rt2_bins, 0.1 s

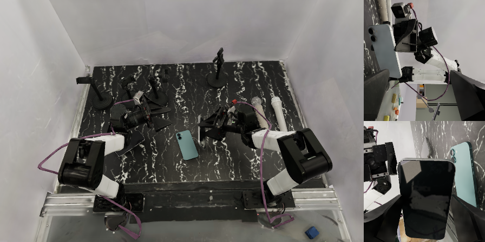R 281 -58 120, 39 85 -35, -14 -33 -94, 71. L 292 93 213, 38 -93 0, 2 0 100, 90. Camera -176 27 962, 51 1 -86, -2 -100 -2

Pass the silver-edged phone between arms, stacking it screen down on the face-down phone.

0 133 134 136 138 127 128 171 128 126 128 128 128 127 0
